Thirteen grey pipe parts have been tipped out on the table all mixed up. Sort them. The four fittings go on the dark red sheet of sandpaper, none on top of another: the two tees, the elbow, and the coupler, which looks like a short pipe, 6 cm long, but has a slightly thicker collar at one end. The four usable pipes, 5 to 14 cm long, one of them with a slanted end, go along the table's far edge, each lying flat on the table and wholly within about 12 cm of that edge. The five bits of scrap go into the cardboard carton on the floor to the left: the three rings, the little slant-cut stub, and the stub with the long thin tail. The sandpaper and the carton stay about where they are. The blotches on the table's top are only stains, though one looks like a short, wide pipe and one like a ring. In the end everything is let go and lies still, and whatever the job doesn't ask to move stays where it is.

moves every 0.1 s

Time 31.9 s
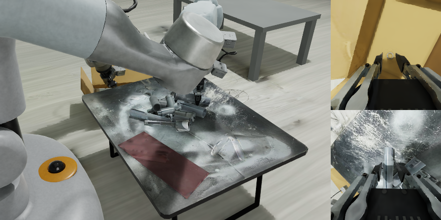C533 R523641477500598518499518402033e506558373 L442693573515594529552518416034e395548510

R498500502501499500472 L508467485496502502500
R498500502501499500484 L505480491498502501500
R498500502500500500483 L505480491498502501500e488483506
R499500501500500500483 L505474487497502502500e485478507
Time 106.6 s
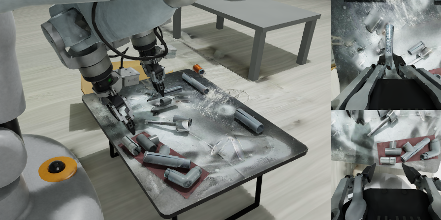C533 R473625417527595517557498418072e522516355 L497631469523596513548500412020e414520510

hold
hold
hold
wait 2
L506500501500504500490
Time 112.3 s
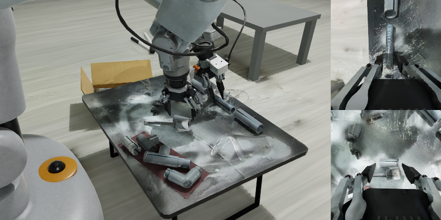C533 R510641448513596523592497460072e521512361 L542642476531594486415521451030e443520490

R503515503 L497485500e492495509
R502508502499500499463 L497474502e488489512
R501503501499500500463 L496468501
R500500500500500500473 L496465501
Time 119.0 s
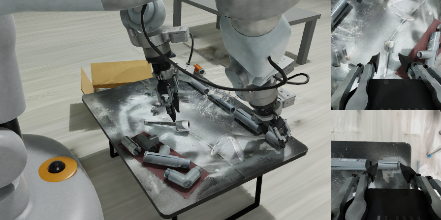C533 R574643426540589522549499413062e523517342 L508634439526596494477500403051e438501492

L509527497
R498492499 L508523499
R497485499 L505518501e503519500
R496474498 L504509501500500500463e499513503
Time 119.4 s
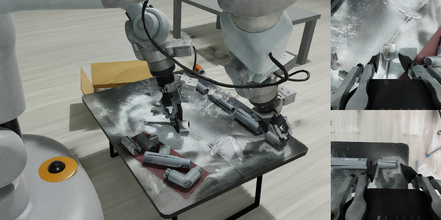C533 R573640425540589521549499413063e523515340 L511642438526596494477500403046e442508491

R493468498 L501503500499499500463
R492465498 L502499500500499500472
R492468499e498489481 L501499500500500500483
R494479500e499496486 L501499499500501500483
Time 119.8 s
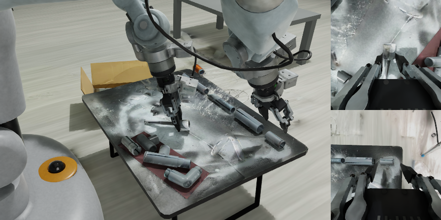C533 R571628424540589521549499413063e523509334 L511642438526597494478500402031e441509492

R497491502 L501499499500500500483
R498498501
L501493500
L501486500
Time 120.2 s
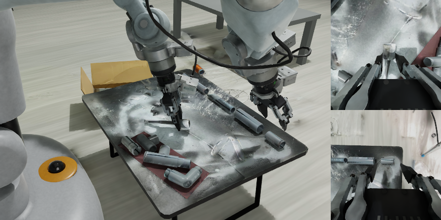C533 R570627424540589522549499413063e522509333 L511641438526597494478500402031e441508492

L501483500
L499485500
L498488500
L499490499
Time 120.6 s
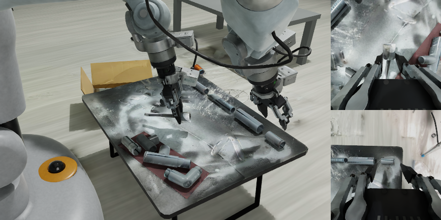C533 R570626424540589522549499413063e522509333 L511635438526596494478500402031e440504492

L500492500
L499492500
L499492500
L499492499
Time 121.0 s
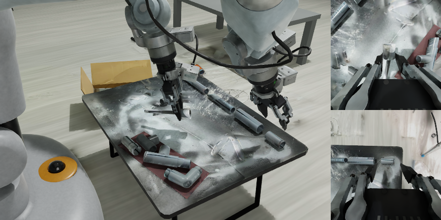C533 R570626424540589522549499413063e522509333 L511632438526596494478500402031e439503493

L500495500
L499497500
L499499500
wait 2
L493499513500497500490
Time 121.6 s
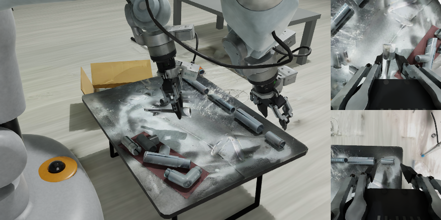C533 R570626424540589522549499413063e522509333 L511631439526596494479500402031e437502494

L486499526500494500490
L482501533500493500490
L480502531499494500490
L481501531500493500490
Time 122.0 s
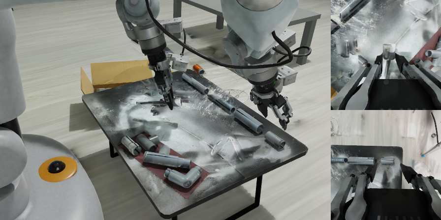C533 R570626424540589522549499413063e522509333 L505631452527596496488500401031e429500500

L487500520500495500490
L487500519500496500490
L484500526500494500490e481492509
L481501533500493500490e477492511
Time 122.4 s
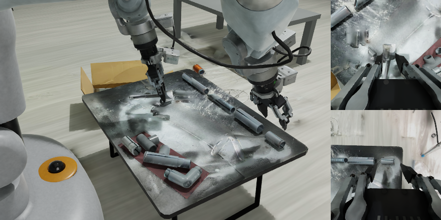C533 R570626424540589522549499413063e522509333 L499631462527596499496500400031e421499504

L488501520499496500490
L487501521499495500490
L485500526500494499490
L481501533500493500490
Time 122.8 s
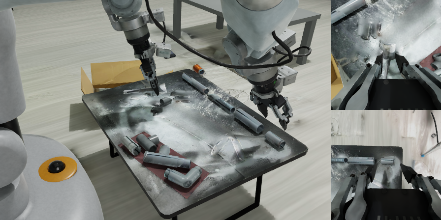C533 R570626424540589522549499413063e522509333 L493631473528596500504499400031e413498508

L487501520500496500490
L488500521500496500490
L484500526500494500490
L481501534500492500490
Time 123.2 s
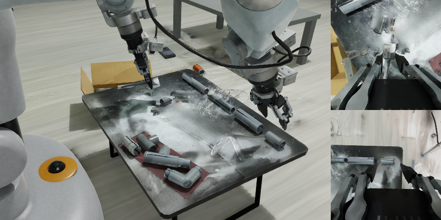C533 R570626424540589522549499413063e522509333 L488631483528596502512499401031e404497511

L487501520500496500490
L488501520500496499490
L485500526499494499490
L480501533499492500490
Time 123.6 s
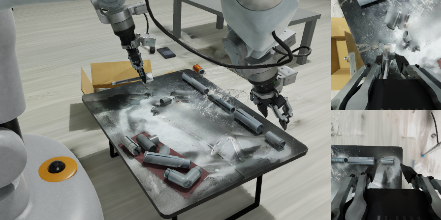C533 R570626424540589522549499413063e522509333 L482631493529596503520498402031e395497513

L488500522500495500490
L489500522500496500490
L485500527500494499490e481498502
L481501535500492499490
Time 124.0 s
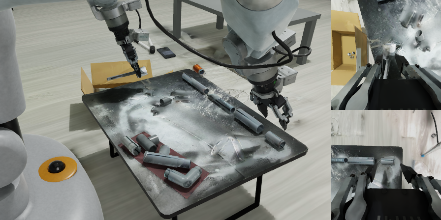C533 R570626424540589522549499413063e522509333 L476631504529596505528497404031e387497514

L488501522500495500490
L488500523500495500490
L485500528500494499490
L481501535500493499490
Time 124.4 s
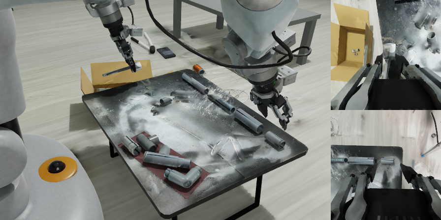C533 R570626424540589522549499413063e522509333 L471631514530595507535496406031e379498515

L488501522500496500490
L488501523500495500490
L485501528499494499490
L480501535500492499490
